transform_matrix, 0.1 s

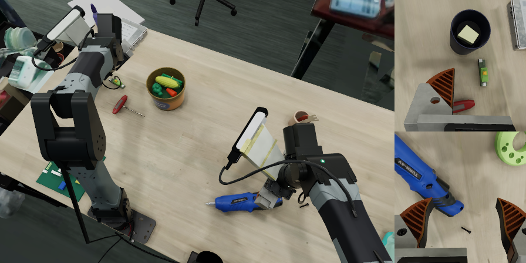R 260 -108 108, 15 13 -98, 98 -16 13, 94. L 383 511 132, 24 57 -79, 96 -24 12, 108. Camera 4 10 796, 40 17 -90, 41 -91 1
right matrix: 0.135 0.980 0.147 0.260 0.979 -0.155 0.135 -0.108 0.155 0.126 -0.980 0.108; gripper: 0.094
left matrix: 0.117 0.964 0.240 0.383 0.789 -0.237 0.567 0.511 0.603 0.124 -0.788 0.132; gripper: 0.108

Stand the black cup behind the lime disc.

right matrix: -0.233 0.972 0.037 0.225 0.954 0.221 0.205 -0.086 0.191 0.083 -0.978 0.128
left matrix: 0.223 0.955 0.193 0.367 0.705 -0.295 0.645 0.550 0.673 -0.008 -0.740 0.111
